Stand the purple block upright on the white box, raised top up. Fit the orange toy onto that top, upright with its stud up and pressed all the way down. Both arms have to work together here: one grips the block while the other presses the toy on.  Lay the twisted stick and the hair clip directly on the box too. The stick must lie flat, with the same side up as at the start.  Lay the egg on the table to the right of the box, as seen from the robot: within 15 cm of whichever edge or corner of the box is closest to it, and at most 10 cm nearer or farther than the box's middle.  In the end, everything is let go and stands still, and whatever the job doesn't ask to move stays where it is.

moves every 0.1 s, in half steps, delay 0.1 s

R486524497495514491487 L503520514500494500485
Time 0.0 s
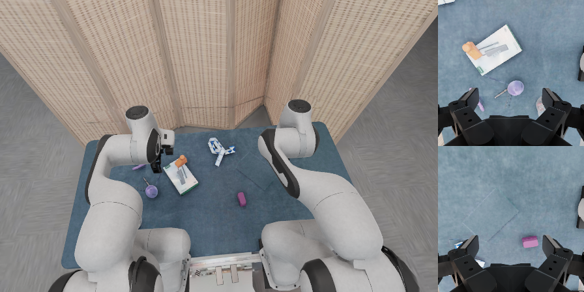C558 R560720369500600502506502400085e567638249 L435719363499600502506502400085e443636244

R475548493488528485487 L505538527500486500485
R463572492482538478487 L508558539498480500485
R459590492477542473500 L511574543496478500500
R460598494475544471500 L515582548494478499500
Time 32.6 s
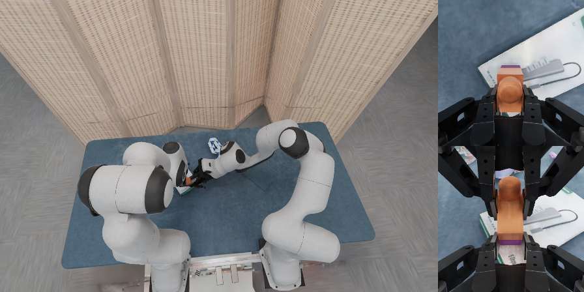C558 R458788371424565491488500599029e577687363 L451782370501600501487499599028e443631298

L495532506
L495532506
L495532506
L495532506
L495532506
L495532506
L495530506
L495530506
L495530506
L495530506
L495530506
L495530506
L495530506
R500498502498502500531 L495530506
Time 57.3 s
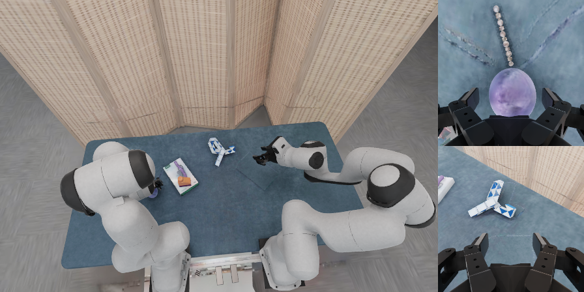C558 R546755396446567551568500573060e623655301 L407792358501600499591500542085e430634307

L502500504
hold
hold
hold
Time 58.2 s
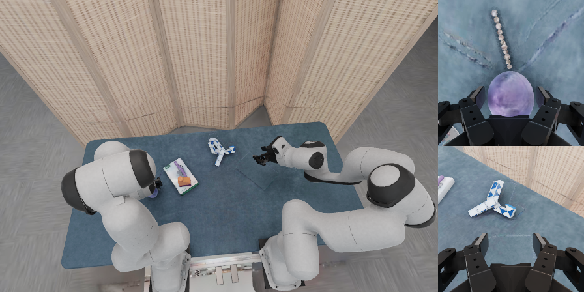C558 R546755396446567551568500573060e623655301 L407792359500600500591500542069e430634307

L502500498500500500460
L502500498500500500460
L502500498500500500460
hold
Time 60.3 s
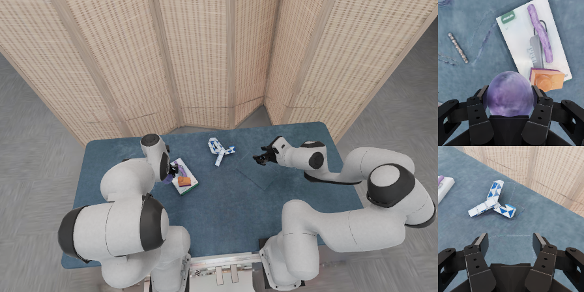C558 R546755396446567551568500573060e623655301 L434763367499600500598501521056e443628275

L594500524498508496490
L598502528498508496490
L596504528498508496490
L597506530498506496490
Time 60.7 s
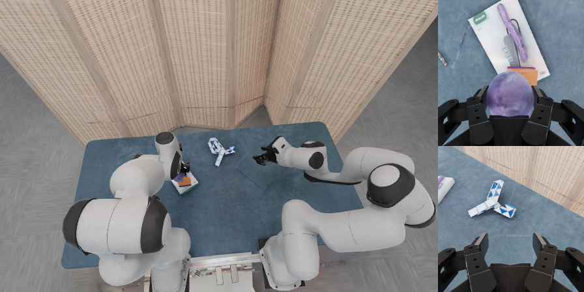C558 R546755396446567551568500573060e623655301 L447763370498600501599501516056e445628277

L599506531498506496490
L595506530498506496490
L597506530496508496490
L597506530496508496490
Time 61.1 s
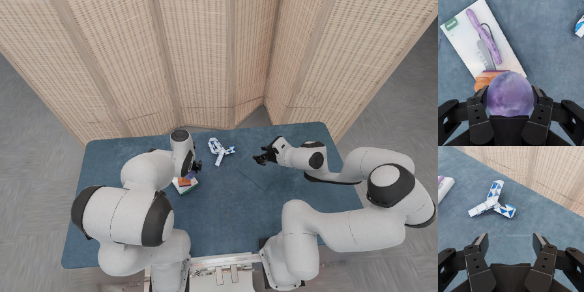C558 R546755396446567551568500573060e623655301 L461765373498600501599502511056e446628283

L593506530496508496490
L593512530498508496490
L593520532498508498490
L576520526498508498490
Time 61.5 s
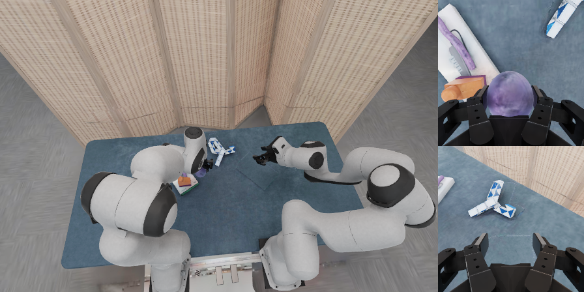C558 R546755396446567551568500573060e623655301 L475766377500600501600500506056e448629290

L562540525498510500490
L550558523498512500490
L534552518498508500490
L523564514498508500490
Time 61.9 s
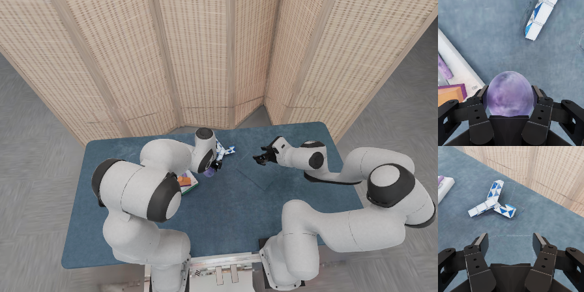C558 R546755396446567551568500573060e623655301 L484772379500600500600500500056e449631300

L513566511498508500490
L507564511500508500490
L503544510
L499536512
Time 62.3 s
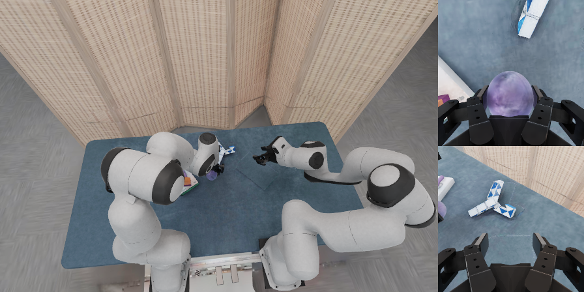C558 R546755396446567551568500573060e623655301 L487782379501600500600499495056e450635310

L499528514
L499526514
L499524514
L499520512502502502490
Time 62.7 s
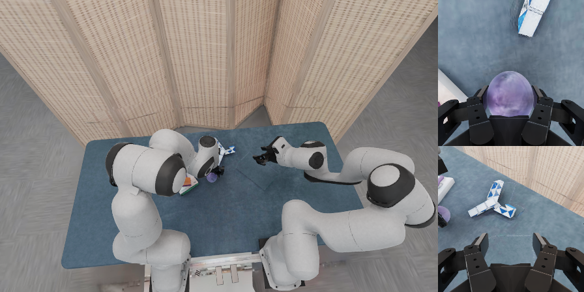C558 R546755396446567551568500573060e623655301 L487788379501600499600499495056e450637316

L499516514
L499514514
L497514514
L497514514
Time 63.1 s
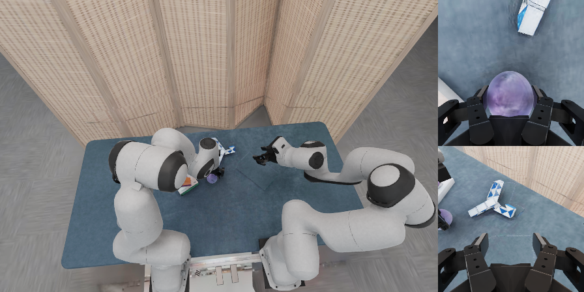C558 R546755396446567551568500573060e623655301 L487791379501600499600499494056e450639319

L497510514
L497506514
L497506512
L497506512
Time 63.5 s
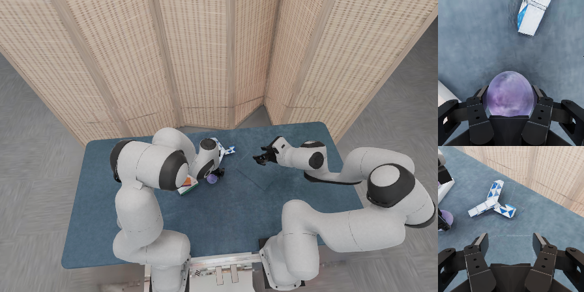C558 R546755396446567551568500573060e623655301 L487792379501600500600499494056e451640320

L497506512
L497506512
L497506508
L498506504
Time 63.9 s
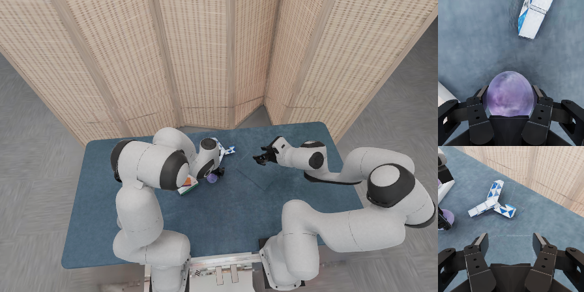C558 R546755396446567551568500573060e623655301 L487792380501600500600499494056e451640320

L498506502
L498506502
L498506502
L498506502
L498506500
L498506500
L498506500
L498506500
L498506500
L498506500
L498504500498500500530
L498504500498500500530
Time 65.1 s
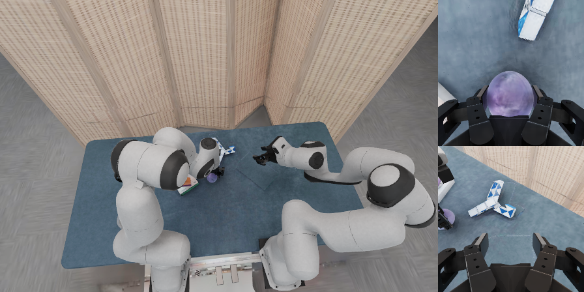C558 R546755396446567551568500573060e623655301 L487792381501600501600500494056e451640320

L498502500498500500530
L498500500498500500523
L500492502500500500511
L500486502
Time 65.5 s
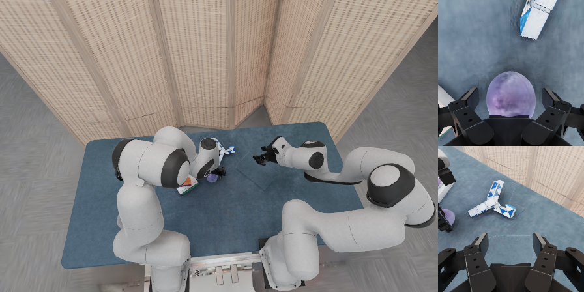C558 R546755396446567551568500573060e623655301 L487794380500600499600500494085e451641322

L500452502
L500422502
L498386498500490500500
L495354493500484502500
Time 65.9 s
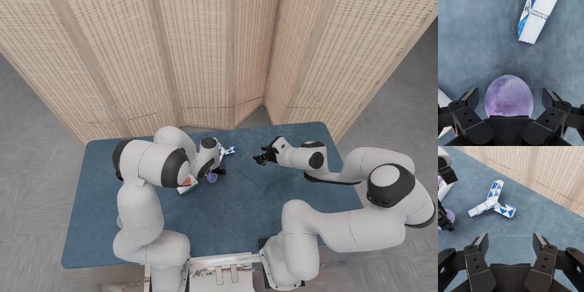C558 R546755396446567551568500573060e623655301 L488792382501600499600499496085e451640320

L477342486502480502500
L462344480502480502500
L433376471502480502500
L410410460500478502500
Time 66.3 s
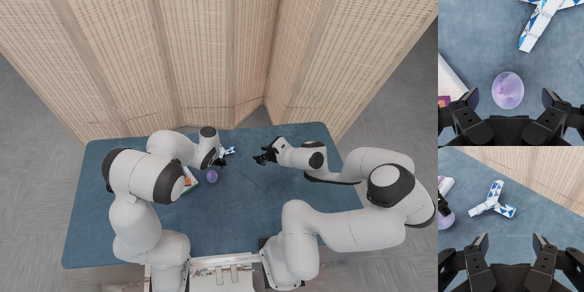C558 R546755396446567551568500573060e623655301 L487775385501600500600499507085e450634308

L420446457500484502500
L414470455498486502467
L412484457498488500467
L410488458498488500468
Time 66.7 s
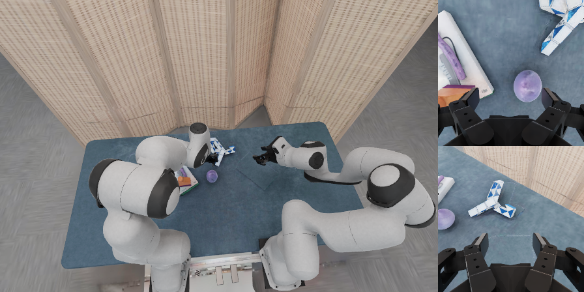C558 R546755396446567551568500573060e623655301 L476769384500600500598500517077e447631299

L402488461500486498483
L399486463502484498500
L403484464504486498500
L405482464504486498500
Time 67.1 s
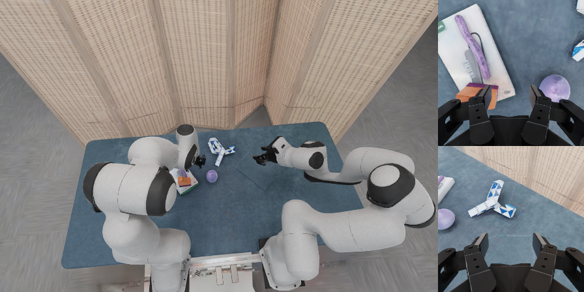C558 R546755396446567551568500573060e623655301 L462772382499600498597501526052e445631299

L405482464504486498500
L409482464504486498500
L409484464504486498500
L409486464504484498500
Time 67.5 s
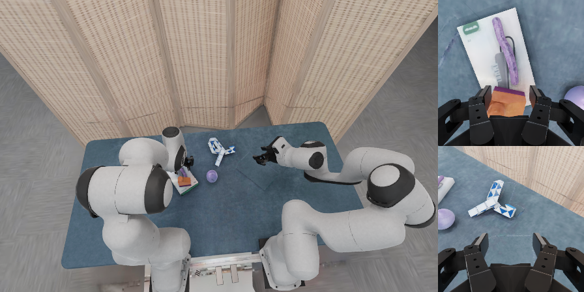C558 R546755396446567551568500573060e623655301 L447773380500600498594501534052e442630298

L413486467504486498500
L411486466504486498500
L411486468504486498500
L415488469504488500500
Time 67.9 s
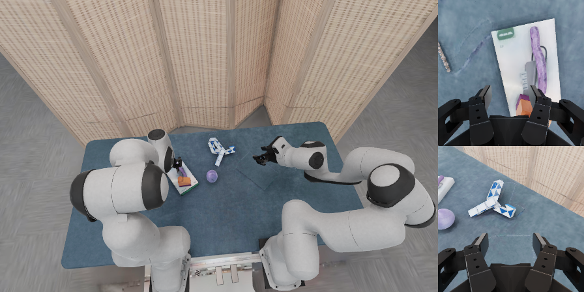C558 R546755396446567551568500573060e623655301 L433775378500600498590501543052e440630298

L415492471504488500500
L413494471504488500500
L416498473504488500500
L416506475502488500500
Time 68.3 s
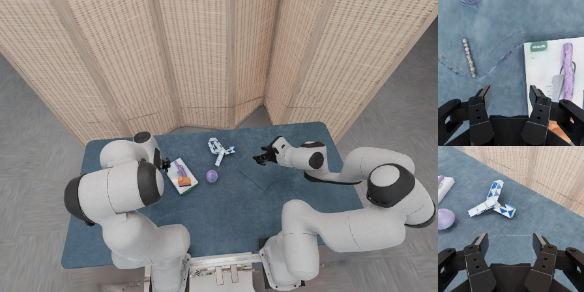C558 R546755396446567551568500573060e623655301 L419775376500600499586501552052e437630298

L424510476502488500500
L434514481500490500500
L451510487500494500500
L465512492500496498500
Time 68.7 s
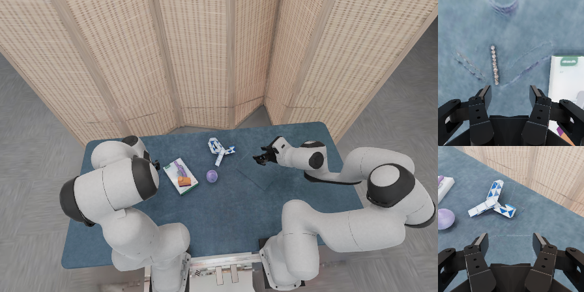C558 R546755396446567551568500573060e623655301 L407777373500600499581501559052e434631299

L474512497502496498500
L480512498
L484512496502496498500
L488510497
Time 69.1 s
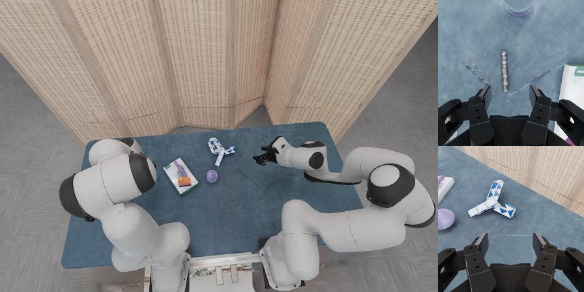C558 R546755396446567551568500573060e623655301 L402781373499600499579501562052e432632303

L488506497502496498500
L490504497
L490504497502496498500
L492500499
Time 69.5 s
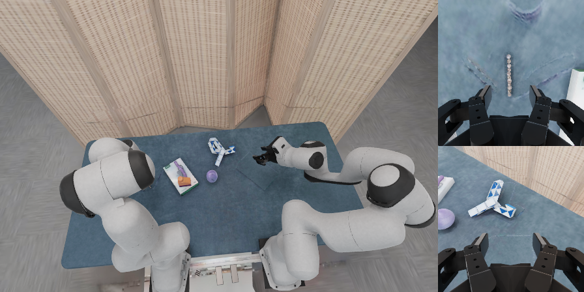C558 R546755396446567551568500573060e623655301 L400783373499600499577501563052e430633306

L496496500
L500492500
L504490500
L504488498
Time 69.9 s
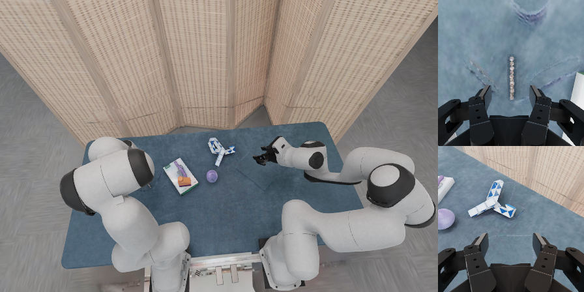C558 R546755396446567551568500573060e623655301 L398785372499600499577502564052e429634307

L504488498
L506490499
L506490499
L506490499
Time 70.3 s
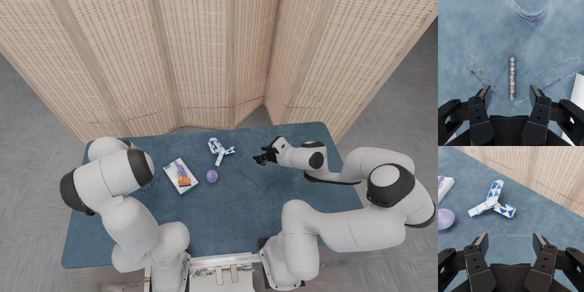C558 R546755396446567551568500573060e623655301 L398784373499600499576501565052e429634307

L506490499
L504490496
L503492494
L503494492
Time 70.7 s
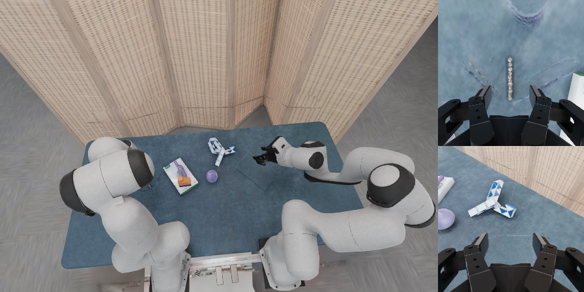C558 R546755396446567551568500573060e623655301 L399784373500600500577500564052e429634306

L503498490
L503500492
L503500494
hold
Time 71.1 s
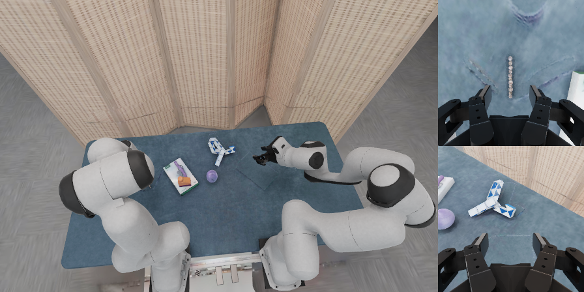C558 R546755396446567551568500573060e623655301 L399783373500600501577500564052e430633305

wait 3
L495518506
L493532511
L491536513
L491546513
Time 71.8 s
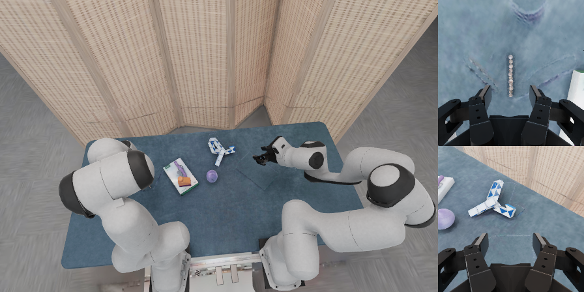C558 R546755396446567551568500573060e623655301 L399783372500600500577500564052e430633305

L490552515
L490556517
L490554519
L490552519
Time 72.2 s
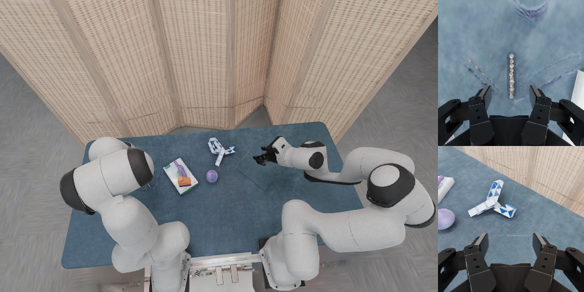C558 R546755396446567551568500573060e623655301 L399786371500600500577500564052e429634308

L490550521500500500482
L490548521500500500482
L490546521500500502482
L490540521
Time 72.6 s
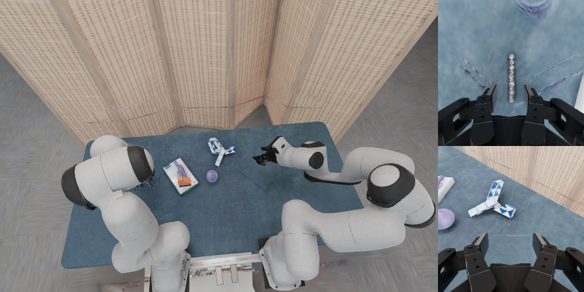C558 R546755396446567551568500573060e623655301 L399790371501600499577500564036e428636311

L490534519
L490530519
L490528519
L490526519
